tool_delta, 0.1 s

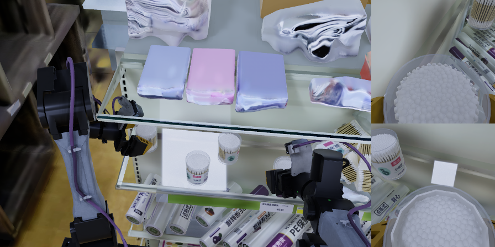R 249 753 572, -20 52 83, 97 0 23, 62. L -118 792 734, 86 44 28, 31 -2 -95, 83. Camera 846, 0 71 70, 100 0 0

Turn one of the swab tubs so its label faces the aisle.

R506523497469501519488 L500500500500500500501
